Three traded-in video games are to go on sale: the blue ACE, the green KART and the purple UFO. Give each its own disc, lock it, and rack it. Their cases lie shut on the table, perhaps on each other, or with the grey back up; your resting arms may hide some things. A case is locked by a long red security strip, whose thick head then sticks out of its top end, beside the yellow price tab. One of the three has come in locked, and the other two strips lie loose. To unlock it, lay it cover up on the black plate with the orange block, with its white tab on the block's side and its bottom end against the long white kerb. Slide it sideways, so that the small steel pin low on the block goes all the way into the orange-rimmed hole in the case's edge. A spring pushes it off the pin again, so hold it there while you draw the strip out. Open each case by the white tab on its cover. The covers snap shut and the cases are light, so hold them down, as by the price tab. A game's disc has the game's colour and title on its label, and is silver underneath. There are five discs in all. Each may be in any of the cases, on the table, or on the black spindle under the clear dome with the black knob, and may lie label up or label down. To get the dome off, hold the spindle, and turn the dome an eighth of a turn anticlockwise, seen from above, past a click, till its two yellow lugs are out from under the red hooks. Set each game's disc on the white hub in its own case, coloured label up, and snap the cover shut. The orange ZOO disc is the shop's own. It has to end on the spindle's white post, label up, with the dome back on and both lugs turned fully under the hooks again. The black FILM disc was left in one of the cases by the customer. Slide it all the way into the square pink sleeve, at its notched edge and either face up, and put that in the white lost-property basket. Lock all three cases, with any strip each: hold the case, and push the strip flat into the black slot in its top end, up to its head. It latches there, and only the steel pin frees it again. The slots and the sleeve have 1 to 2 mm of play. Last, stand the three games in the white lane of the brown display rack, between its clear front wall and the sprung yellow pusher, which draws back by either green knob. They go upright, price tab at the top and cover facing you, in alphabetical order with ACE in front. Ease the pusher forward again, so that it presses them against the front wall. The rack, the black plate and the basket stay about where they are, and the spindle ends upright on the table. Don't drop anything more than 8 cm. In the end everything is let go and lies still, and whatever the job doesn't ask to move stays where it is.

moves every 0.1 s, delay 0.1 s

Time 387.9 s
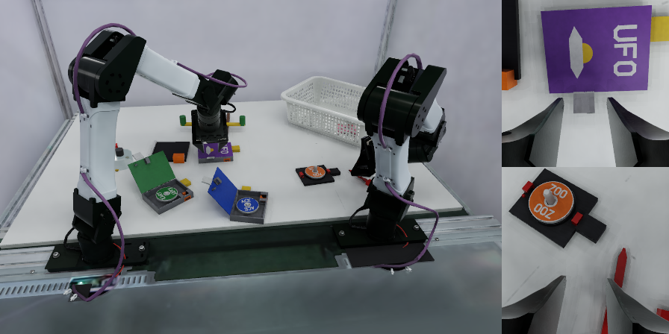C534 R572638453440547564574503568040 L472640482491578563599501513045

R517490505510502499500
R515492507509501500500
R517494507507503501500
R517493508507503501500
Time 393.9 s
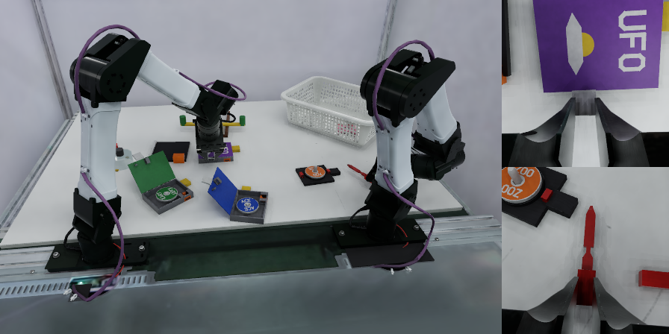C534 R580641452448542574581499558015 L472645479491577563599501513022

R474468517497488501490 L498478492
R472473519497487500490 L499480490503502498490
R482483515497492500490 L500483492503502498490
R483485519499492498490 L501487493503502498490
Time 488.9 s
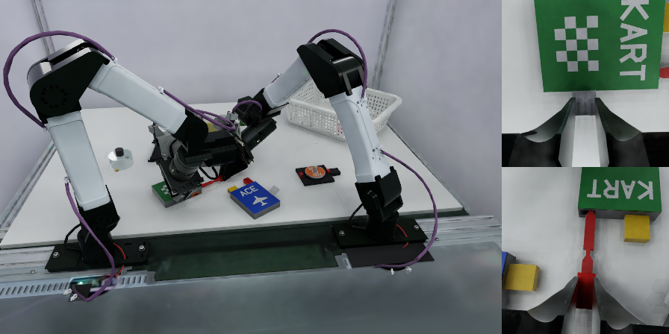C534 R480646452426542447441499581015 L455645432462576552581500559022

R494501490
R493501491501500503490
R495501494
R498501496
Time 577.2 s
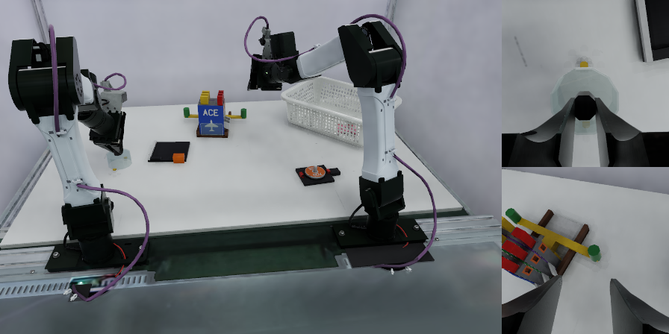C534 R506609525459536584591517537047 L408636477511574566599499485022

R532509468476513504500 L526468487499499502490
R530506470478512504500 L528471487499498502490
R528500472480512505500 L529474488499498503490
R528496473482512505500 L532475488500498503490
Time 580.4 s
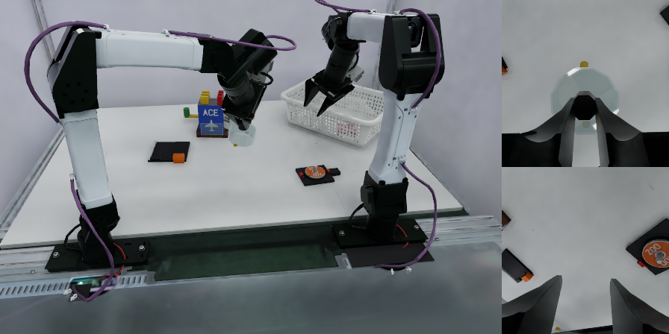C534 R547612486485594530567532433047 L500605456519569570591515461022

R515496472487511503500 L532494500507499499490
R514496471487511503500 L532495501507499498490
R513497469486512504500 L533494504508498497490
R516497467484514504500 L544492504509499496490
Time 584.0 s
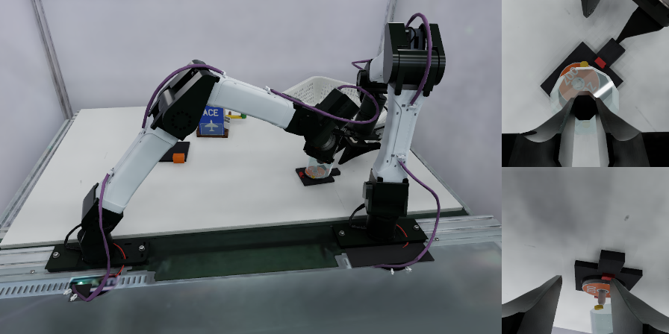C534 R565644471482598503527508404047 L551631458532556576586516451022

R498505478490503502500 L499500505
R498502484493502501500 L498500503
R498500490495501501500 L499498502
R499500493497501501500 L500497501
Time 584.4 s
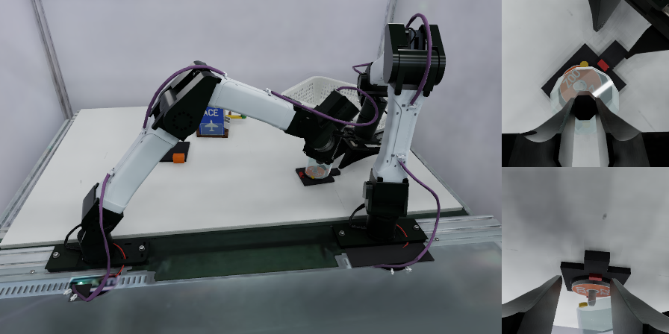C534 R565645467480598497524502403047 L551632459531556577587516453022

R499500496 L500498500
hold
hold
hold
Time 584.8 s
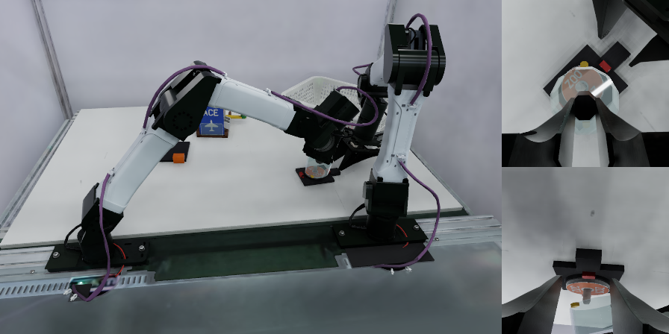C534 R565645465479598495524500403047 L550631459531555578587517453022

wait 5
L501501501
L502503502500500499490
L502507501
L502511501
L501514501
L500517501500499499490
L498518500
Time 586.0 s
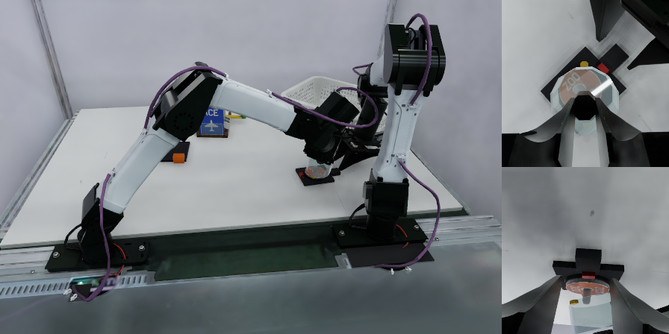C534 R565645465479598495524500403047 L551632460531554578587516454022

L497518499499499501490
L497515502499500502490
L497511505
L496509508498501501490
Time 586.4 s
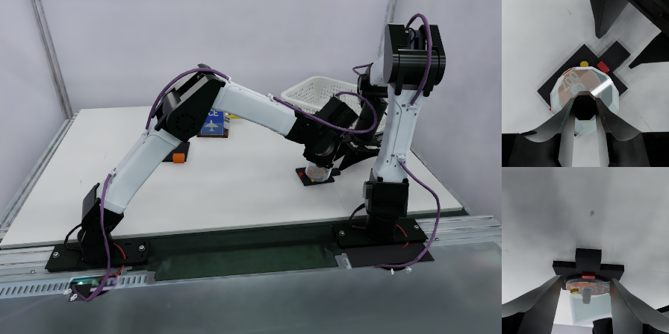C534 R565645465479598495524500403047 L551635460531555578587517454022

L496508509497501500490
L497510508492502499490
L498512506488502498490
L498512506485503498490
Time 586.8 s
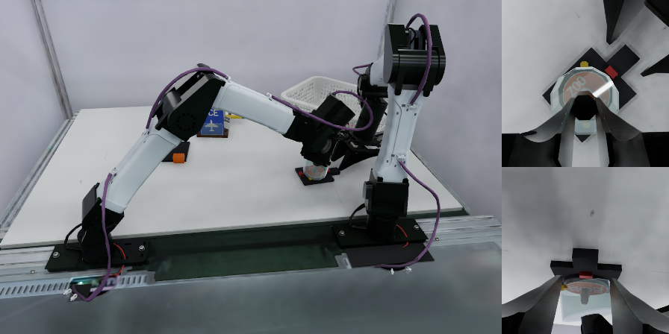C534 R565645465479598495524500403047 L550636464530556577588515454022

L498512505485502498490
L499512502485502498490
L500511499486502498490
L500511498486502498490
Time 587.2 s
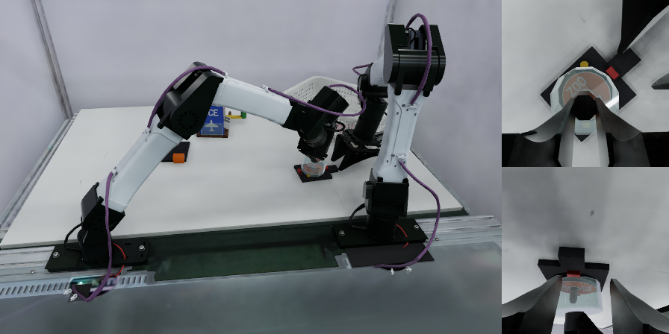C534 R565645465479598495524500403047 L549637468531563571588509454022

L499511498486502497490
L500510497488502498490
L500509496491502498490
L501508494493502499490
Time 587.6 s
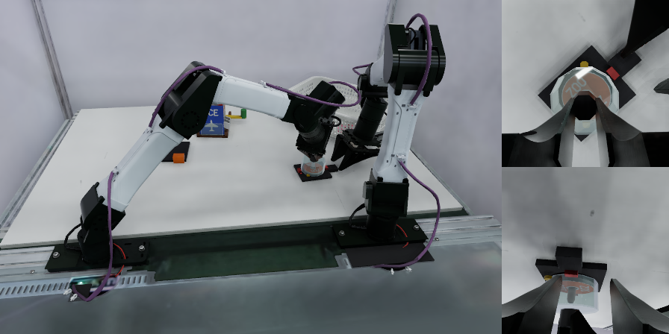C534 R565645465479598495524500403047 L548638470533568566588503453022

L501508492494502500490
L501508493495502500490
L501507493496502500490
L501506494496501500490
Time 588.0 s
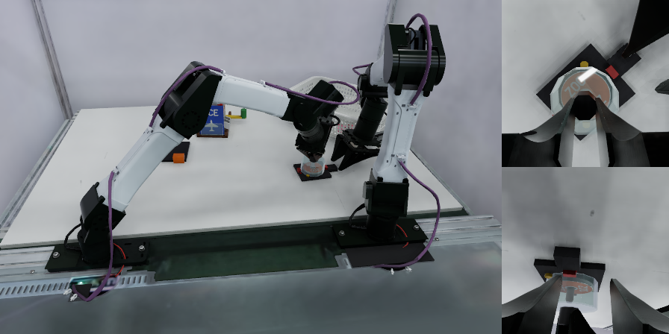C534 R565645465479598495524500403047 L548638470533569564588501453022

L500506494497501500490
L500506495497501500490
L500505495
L499505496
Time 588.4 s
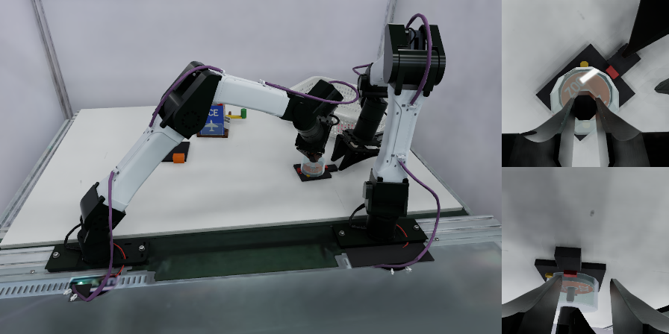C534 R565645465479598495524500403047 L548638470534570563588500453022

L499505496
L499505496
L499505496
L499505496
L499505496
L499505496
L499505496
L499505496
R499502504 L499505496
R498504509 L499505496
R496508512 L499505496
R495511515 L499505496
R496515516 L499505496
R497516516 L499505496
R497512514 L499505496
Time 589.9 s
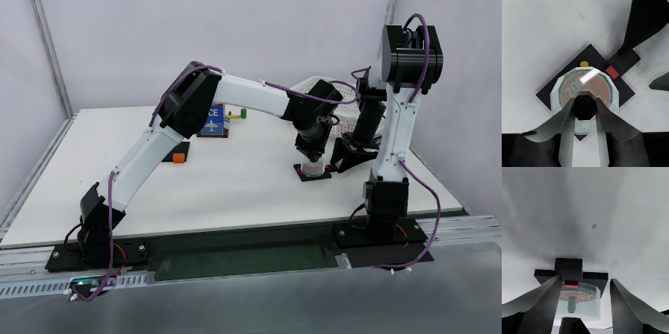C534 R564648466479598493523498403047 L548638470534570563588500453022

R498510510 L499505496
R499510509 L499505496
R499509506 L499505496
R498507503499500499460 L499505496
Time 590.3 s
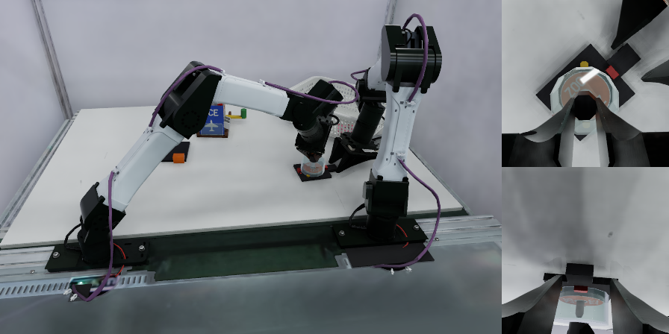C534 R564649469478597496523501403047 L548638470534570563588500453022

R498507501498500499460 L499505496
R498507500497500499465 L499505496
R498507499497500499477 L499504497
R498507499497500500477 L499505497
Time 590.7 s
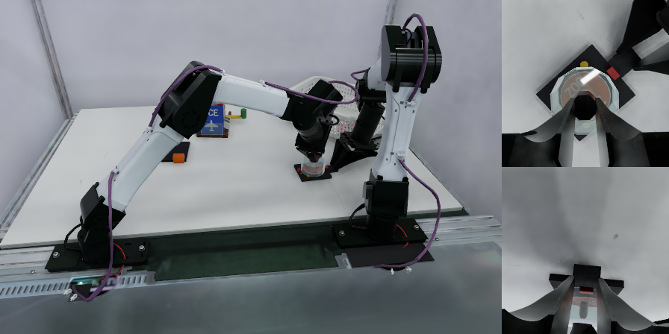C534 R564650469478598497522502403023 L548638470534570563588500453022

R498507499497500499477 L499505497
R498507499 L501505498500501501490
R498507499 L502506500500502501490
R498506499 L502508501501503501490
R498507499 L502511503501503500490
R498507499 L504511502501507500490
R498507499 L506511502501511500490
R498507499 L507510501501517501490
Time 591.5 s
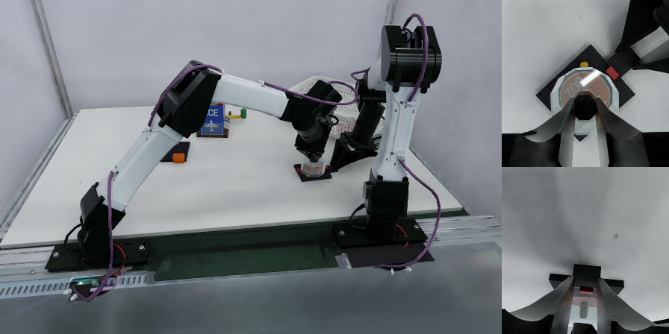C534 R564650469478598497522502403023 L548638470536569563587500451022

R498506499 L507510500501521501490
R498507499 L506510500501524501490
R498507499 L506510499501526501490
R498507499 L505510499501526501490
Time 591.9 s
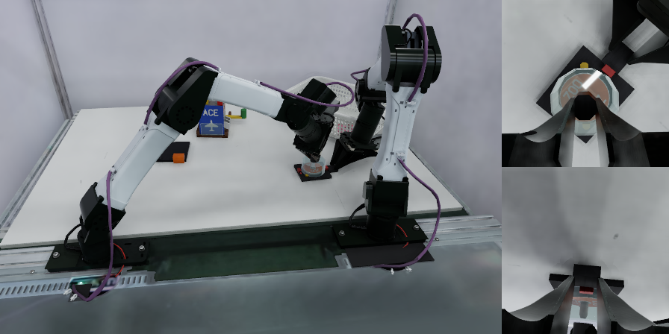C534 R564650469478598497522502403023 L549638469545568557578500438022

R498507499 L505511498501527502490
R498507499 L504511497501527502490
R498506499 L504511497501527502490
R498507499 L503512496501527502490
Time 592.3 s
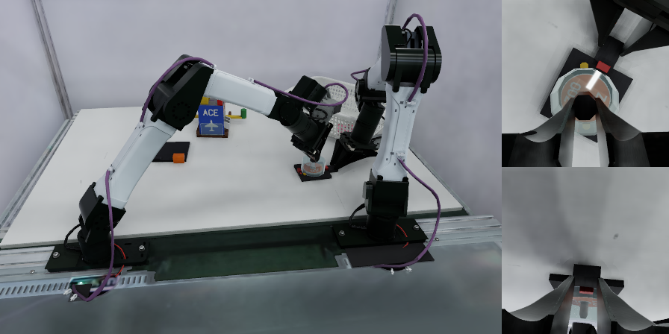C534 R564650469478598497522502403023 L550638469556569546563500423022

R499507499 L502513495501527502490
R499506499 L502513495501527503490
R498507499 L501514494501527503490
R498507499 L501514495501526503490
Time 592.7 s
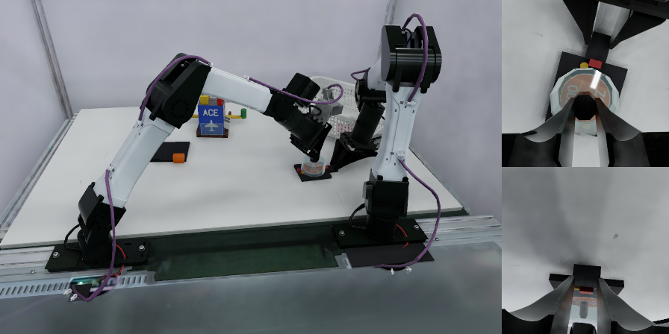C534 R564650469478598497522502402023 L550638468565568532545500411022

R499507499 L500514496501526503490
R499507499 L500514498501524503490
R498507499 L500513499502523503490
R498507499 L500513500502520503490
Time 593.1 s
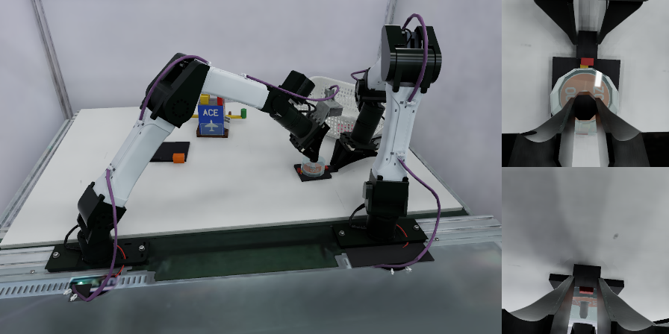C534 R564650469478598497522502402023 L550638468571568518525499403022

R499507499 L501513500502518503490
R498507499 L500513501502513503490
R499507499 L501513500503510503490
R499507500499497499490 L501513500503508503490
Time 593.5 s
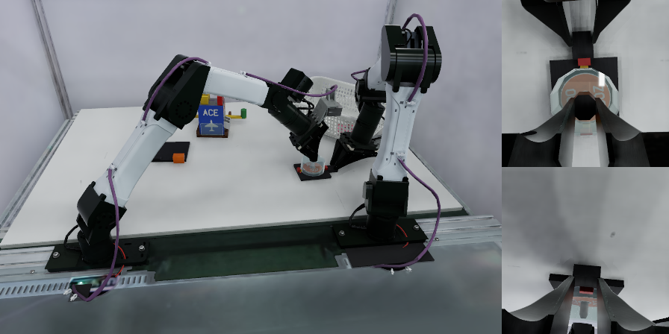C534 R564649469478597496519501402023 L550638468572568509514498401022

R499507500499497499490 L501513499503507503490
R499507500499496499490 L501513500503507502490
R499507500499496499490 L501513500503506502490
R499507500499496499490 L501513500503506502490
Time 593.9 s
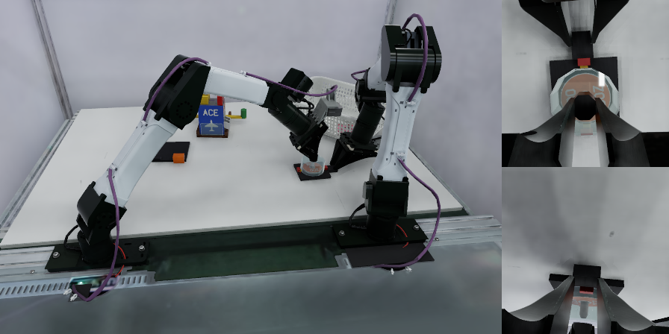C534 R564649469478597496519500402023 L550638468572569508513498401022

R499507500500496499490 L501513500503506502490
R499507500500496499490 L501513500503505502490
R499507500500496499490 L501513500503505502490
R499507500500496499490 L501513500503505502490
R499507500500496499490 L501513500503505502490
R500507500500496499490 L501513500503505502490
R501503501500498500490 L500505501502502501490
R502498501500501500490 L499498501500499500490
R502498501500501500523 L499498501500500500527
R502499501500501500523 L499499501500500500527
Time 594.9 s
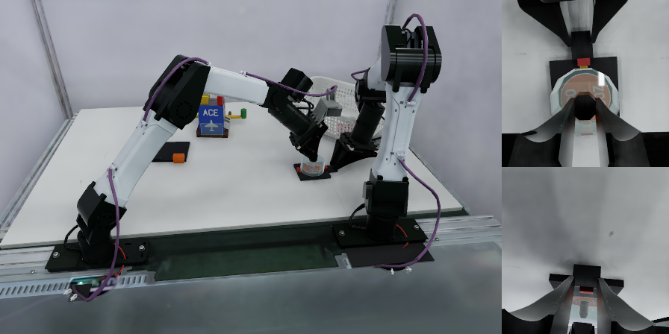C534 R564649469478597496519500402024 L550638468572568508512498401022

R501499501500500500521 L500499501501500500525
L498499507503498501500
L498499508503497501500
L498499507503497501500
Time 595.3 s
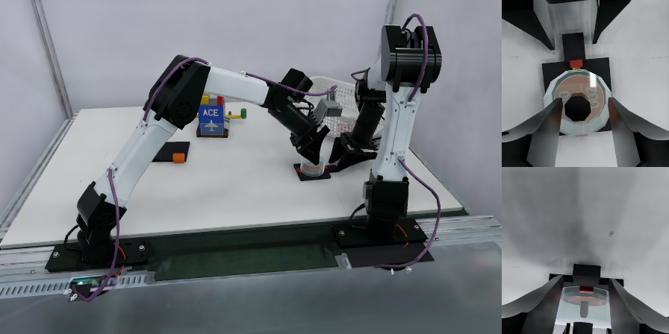C534 R564649469478597496519500402045 L551638466573568504510496401047

R501499501 L498499507503497501500
R501493504503500499500 L496492506503497502500
R501486507507500499500 L495486505502497503500
R502475510511500499500 L495472504502498502500
R503463513515500498500 L496458504502498502500
R504463511513500498500 L500458505503499499500
R504469507510500499500 L505460508505499496500
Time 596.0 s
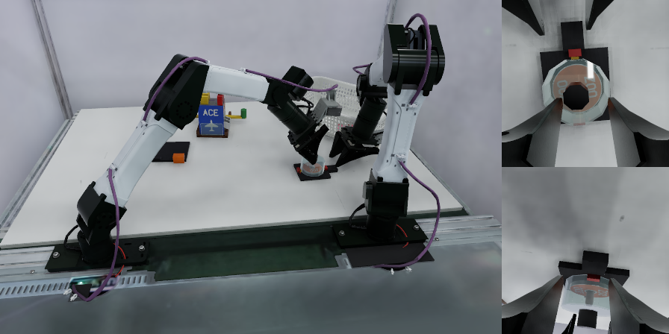C534 R564644471479598504519508402045 L548636466569572504512495401047

R504478504505500499500 L505470507505499496500
R504482503504500499500 L505473507505499496500
R504481504504500499500 L507471508505499494500
R505479505505500499500 L509469509506500493500
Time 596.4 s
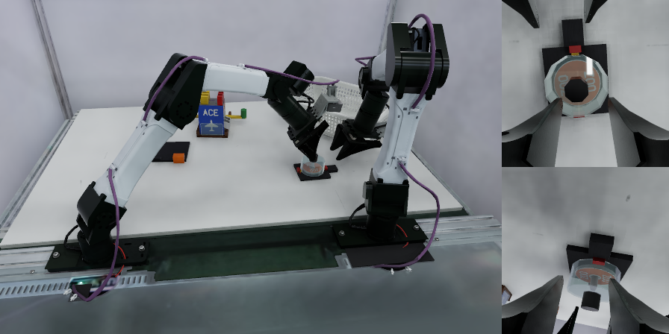C534 R564640471479597507519511402045 L548635466568573504512494401047

R505479505506500499500 L510468509506500493500
R505481504505500499500 L510468509506500493500
R504485503504500499500 L509471508506500493500
R504487504504500499500 L507477506505500494500
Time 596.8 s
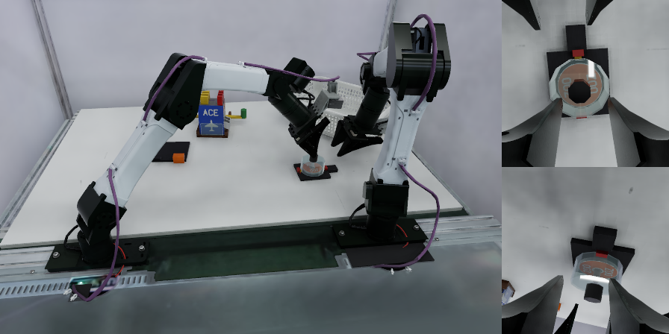C534 R564637471479597509518513403045 L548632466569572505512495401047

R504489504504500499500 L506479505504500495500
R504489505504500499500 L506479506504500495500
R504489505504500499500 L506480505504500495500
R504489505504500499500 L505482505504500496500
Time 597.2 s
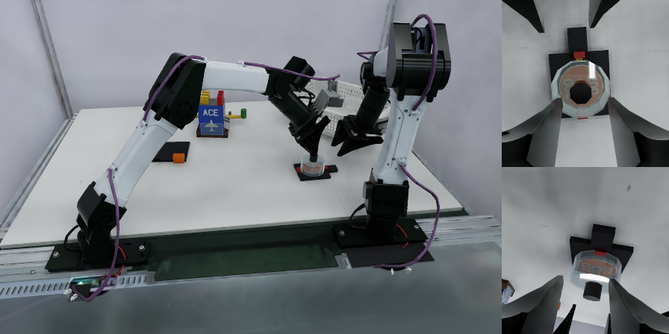C534 R564637471479597509518513402045 L549631467570571506512496401047

R503490504504499499500 L503486503503500497500
R502494502 L502488502502500497500
R501498500 L502489502502500498500
L501493501
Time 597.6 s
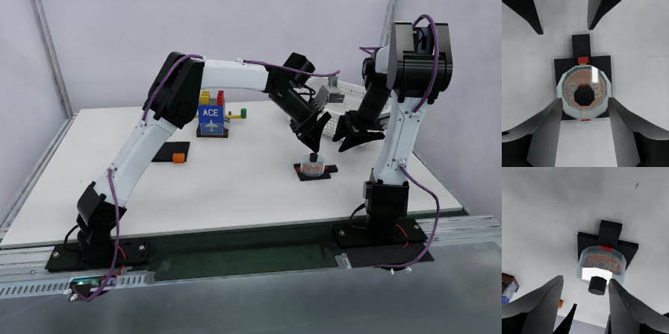C534 R565634472480597512519516403045 L550628468572569507512498401047

hold
L499503499
L499505499
L499505499
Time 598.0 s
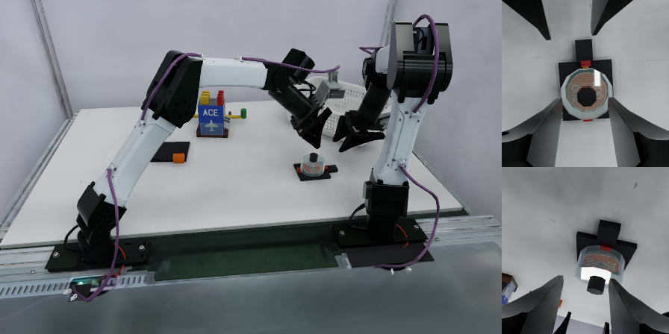C534 R565634472480597512519516403045 L550626468573568508512499401047

L499504499
L499504499
L499504499
L499504499
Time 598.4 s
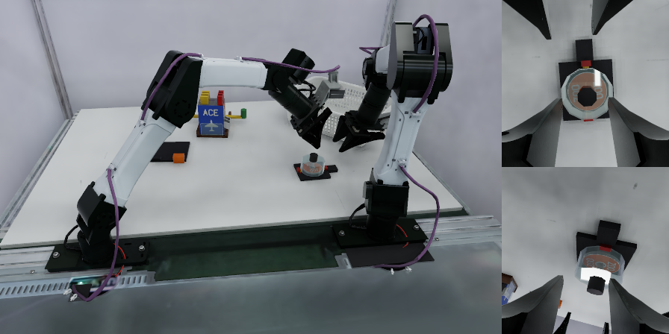C534 R565634472480597512519516403045 L550626468573568508512499401047

L499504499
L499504499
L499504499
L499504499
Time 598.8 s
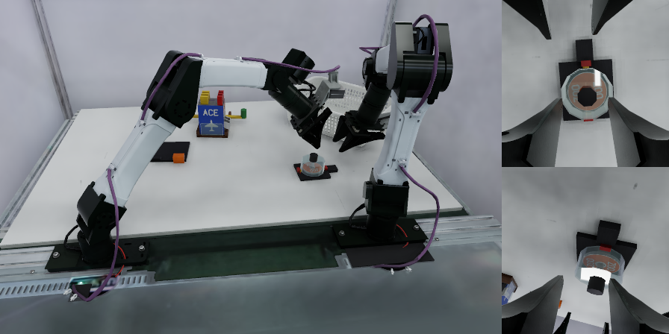C534 R565634472480597512519516403045 L550626468573568508512499401047

L499504499
L499504499
L499504499
L499504499
